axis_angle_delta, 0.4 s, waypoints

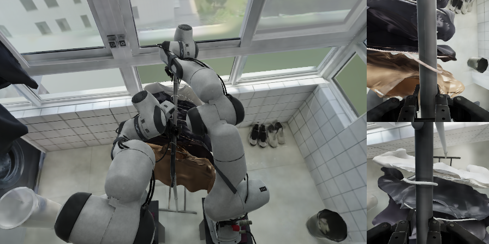R 733 -13 1323, -3 17 -98, -4 -98 -17, 24. L 339 -3 1335, -3 -35 -94, -3 -93 35, 23. Camera -142 -19 2300, 50 -3 -86, -6 -100 0

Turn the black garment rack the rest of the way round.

right position: 0.5 0.5 3.6; rotation: -0.26 -0.97 0.04 2.3; gripper: 0.0
left position: 0.6 -1.5 4.2; rotation: -0.63 -0.35 0.70 2.2; gripper: 0.0
